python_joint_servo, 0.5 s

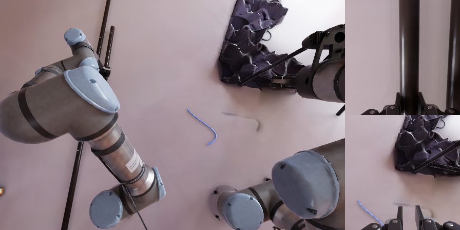R joints -72 -53 -111 -79 81 16, 370 -298 435, 49 -2 -87, -1 -100 1, 20. L joints -63 -122 -96 -52 90 -153, 624 407 23, 0 0 -100, 0 100 0, 25. Camera 112 2 871, 33 1 -94, 2 -100 -1
right.servo_j([-1.265, -0.920, -1.935, -1.371, 1.407, 0.271])
right.gripper.move(0.020)
left.servo_j([-1.094, -2.134, -1.669, -0.906, 1.573, -2.670])
left.gripper.move(0.025)

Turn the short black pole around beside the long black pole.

left.servo_j([-1.094, -2.136, -1.670, -0.904, 1.573, -2.670])
left.gripper.move(0.044)
